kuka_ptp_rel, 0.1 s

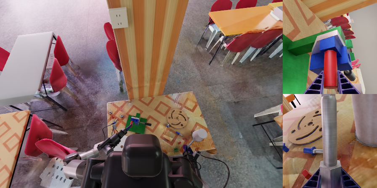R joints 42 -46 21 -94 -55 -37 -81, 172 -423 86, 91 -12 -39, -26 -91 -32, 27. L joints -11 54 -61 -98 60 -28 44, 345 88 151, 75 -64 -18, -9 -37 92, 22. Camera 37 -32 1314, 48 2 -88, 0 -100 -2

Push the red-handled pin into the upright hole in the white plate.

R: PTP_REL {A1 0.78, A2 -1.63, A3 -0.65, A4 -1.75, A5 -1.26, A6 1.11, A7 1.57}
R: GRIP(0.0)
L: PTP_REL {A1 0.09, A2 -0.03, A3 0.02, A4 -0.10, A5 0.04, A6 0.06, A7 0.13}
L: GRIP(36.0)
